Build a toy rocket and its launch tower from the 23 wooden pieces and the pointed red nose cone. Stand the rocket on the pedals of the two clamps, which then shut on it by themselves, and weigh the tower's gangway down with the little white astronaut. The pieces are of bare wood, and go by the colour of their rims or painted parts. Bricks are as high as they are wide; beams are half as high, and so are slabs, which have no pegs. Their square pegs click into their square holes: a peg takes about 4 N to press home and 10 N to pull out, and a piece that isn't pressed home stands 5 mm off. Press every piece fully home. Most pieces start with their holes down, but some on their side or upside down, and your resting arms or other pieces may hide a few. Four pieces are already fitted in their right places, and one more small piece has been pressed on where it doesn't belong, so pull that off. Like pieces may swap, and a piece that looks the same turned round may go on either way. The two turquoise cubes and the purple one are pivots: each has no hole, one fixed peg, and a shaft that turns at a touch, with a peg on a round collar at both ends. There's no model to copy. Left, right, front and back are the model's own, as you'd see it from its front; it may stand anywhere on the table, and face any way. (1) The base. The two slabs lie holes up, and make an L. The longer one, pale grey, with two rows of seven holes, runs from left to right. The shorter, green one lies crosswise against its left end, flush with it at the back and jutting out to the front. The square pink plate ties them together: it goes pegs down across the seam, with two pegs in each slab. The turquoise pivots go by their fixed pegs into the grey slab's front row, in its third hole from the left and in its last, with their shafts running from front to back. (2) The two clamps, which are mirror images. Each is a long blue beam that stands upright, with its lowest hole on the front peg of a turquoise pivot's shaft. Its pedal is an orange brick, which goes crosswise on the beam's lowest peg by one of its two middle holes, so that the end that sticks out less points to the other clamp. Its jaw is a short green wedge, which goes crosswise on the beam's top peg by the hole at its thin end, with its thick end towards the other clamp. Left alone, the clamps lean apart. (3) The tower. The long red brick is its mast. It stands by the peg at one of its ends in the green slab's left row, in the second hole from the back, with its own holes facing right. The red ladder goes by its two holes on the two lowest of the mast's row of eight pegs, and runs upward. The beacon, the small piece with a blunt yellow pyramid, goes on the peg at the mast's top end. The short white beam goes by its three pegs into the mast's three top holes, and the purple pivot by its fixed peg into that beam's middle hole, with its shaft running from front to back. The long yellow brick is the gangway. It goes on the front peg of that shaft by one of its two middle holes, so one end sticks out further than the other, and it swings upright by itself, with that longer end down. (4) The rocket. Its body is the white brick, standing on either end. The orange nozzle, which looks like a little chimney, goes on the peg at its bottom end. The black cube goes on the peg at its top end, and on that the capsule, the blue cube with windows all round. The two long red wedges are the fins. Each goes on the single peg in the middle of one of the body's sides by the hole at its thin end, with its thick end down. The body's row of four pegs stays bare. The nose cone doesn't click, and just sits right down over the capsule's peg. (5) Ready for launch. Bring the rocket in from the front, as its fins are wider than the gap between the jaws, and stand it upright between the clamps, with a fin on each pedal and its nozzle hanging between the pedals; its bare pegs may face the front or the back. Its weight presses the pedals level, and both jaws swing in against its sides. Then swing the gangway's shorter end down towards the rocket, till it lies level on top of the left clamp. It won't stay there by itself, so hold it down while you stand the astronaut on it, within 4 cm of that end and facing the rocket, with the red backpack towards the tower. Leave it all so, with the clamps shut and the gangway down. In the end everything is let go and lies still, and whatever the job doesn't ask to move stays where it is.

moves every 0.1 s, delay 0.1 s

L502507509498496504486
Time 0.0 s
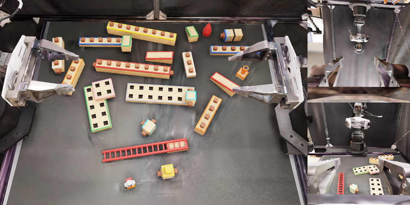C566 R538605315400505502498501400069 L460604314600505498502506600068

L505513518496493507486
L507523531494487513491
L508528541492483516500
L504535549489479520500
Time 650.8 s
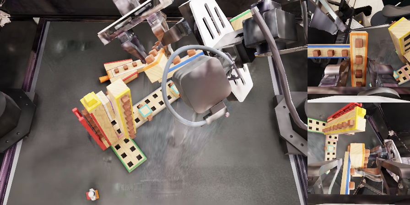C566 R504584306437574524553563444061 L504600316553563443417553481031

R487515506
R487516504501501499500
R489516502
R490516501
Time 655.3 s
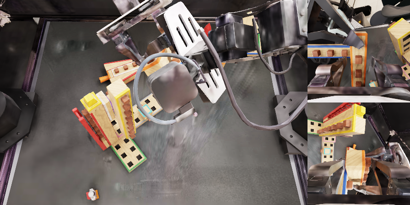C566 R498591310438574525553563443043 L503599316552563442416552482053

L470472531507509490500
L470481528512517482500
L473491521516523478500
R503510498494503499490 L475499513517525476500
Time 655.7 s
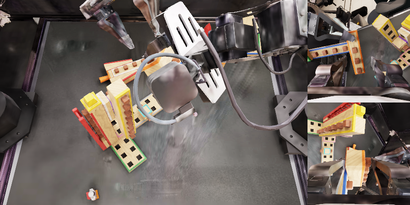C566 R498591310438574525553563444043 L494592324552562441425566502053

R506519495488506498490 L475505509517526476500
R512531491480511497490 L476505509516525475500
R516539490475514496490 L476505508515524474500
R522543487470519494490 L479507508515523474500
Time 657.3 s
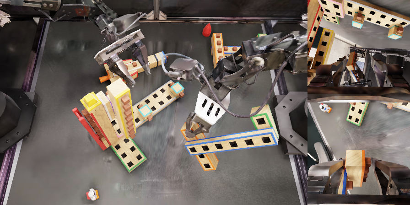C566 R520636294461587470453454425043 L491646332555547431569521569053

R496532495476532486490 L488555488510508491500
R494534498476533485490 L487543489507506494500
R494534500477533485490 L487535492505505496500
R494534503478534485490 L490522493
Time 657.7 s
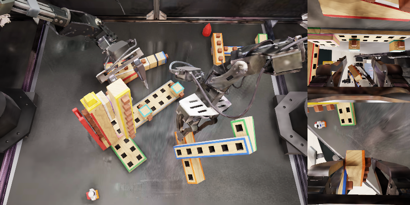C566 R517645292460583461422447466043 L488663329554549432578500563053

R495534505479534484490 L493512495
R497534507479534484490 L494506495
R498535509480535484490 L494506495498499502500
R500535512481535484490 L494506495498500502500
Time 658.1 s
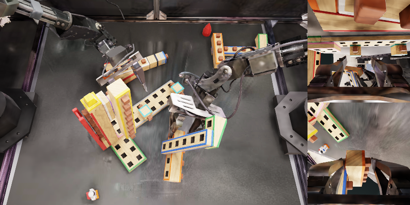C566 R514656295457580458410459514043 L488666329554550432579497561053

R502536513481535484490 L494505495498500502500
R504535514482533484490 L496504496
R505534516484532484490 L498502498
R501529519487527487490 L498501498
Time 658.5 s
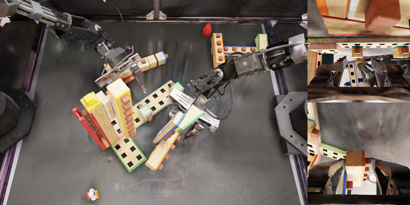C566 R512666300454579460420482557043 L487667328554550432579499562053

R498526524489523489490
R495518523492515492490
R492510521495510495490
R495505511497505497490
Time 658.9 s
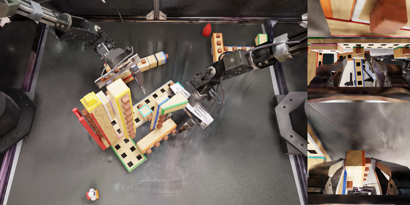C566 R510674308453581463436498577043 L486667328553550432579500562053

R499502502
R501501498
R502500497
R502500497
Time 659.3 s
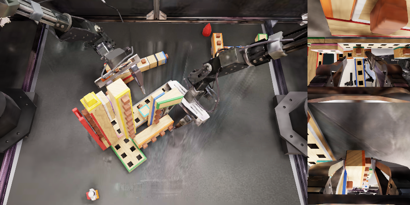C566 R509675311454581464438499579043 L486667328553550432579500562053

R502500497
R502501498
R502500498
R502500499
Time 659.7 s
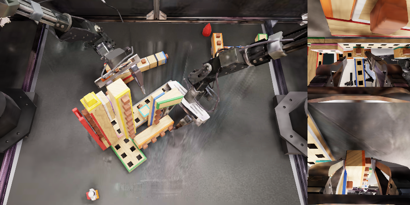C566 R509674310454581463438500579043 L486667328553550432579500562053

R502501499
R502501499
R501500499
hold
R502501499
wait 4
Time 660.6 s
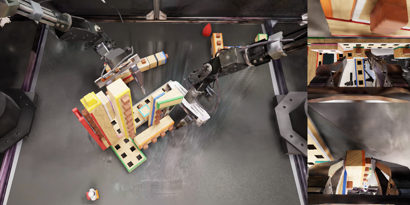C566 R509675310454581463439501579043 L486667328553550432579500562053

L505505495500500500490
L509509488500501500490
L508508490500500500494
L509506491
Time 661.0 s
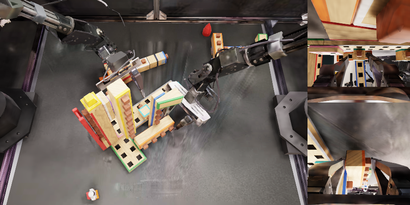C566 R509675310454581463439501579043 L487669325553550431579501561045

L510506492
L509506491
L509504493
L507503496
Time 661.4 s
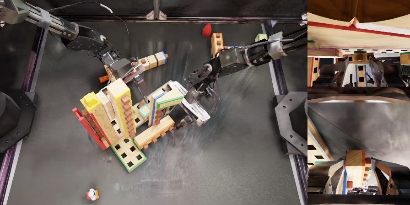C566 R509675310454581463439501579043 L489672322553550431579501561044

L507502497
L508502497
L509501496
L509502496
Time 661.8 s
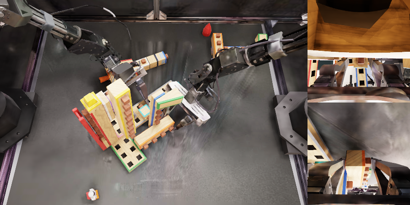C566 R509675310454581463439501579043 L491673320553550431579502562044

L508500498
L506499501
L504498500
L504498500
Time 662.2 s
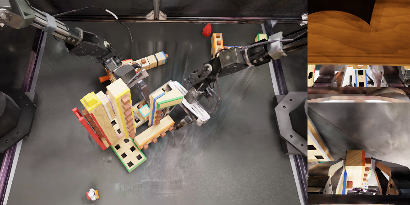C566 R509675310454581463439501579043 L492674319553550431579501562044

L504498501
L504499500
L503498502
L502499501
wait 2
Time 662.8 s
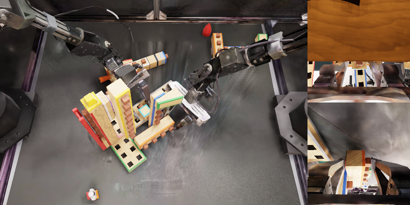C566 R509675310454581463439501579043 L493674319553550431579500562044

hold
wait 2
L500500500500500500460
L500500500500500500460
L500500499500501500470
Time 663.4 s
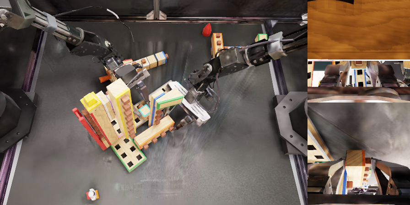C566 R509675310454581463439501579043 L493674319553550431579500562031

L500500500500500500470
L500499500500500500470
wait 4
R500498499502499498490
R501497499504499497490
R498495499506498496490
R496493499507497497490
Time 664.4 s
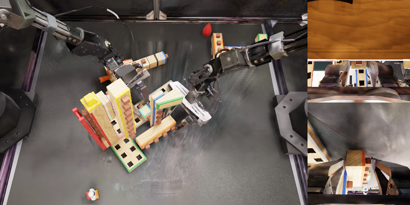C566 R511675310458583465439503579043 L493674319553550431579500561031

R495493501505497499490
R493494503503498501490
R493496503
R494496502
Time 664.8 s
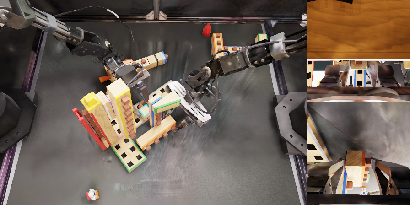C566 R511674310461586468437501578043 L493674319553550431579500561031

R495496501
R495497501
R495497501
R495497501
R496498501
R498499501
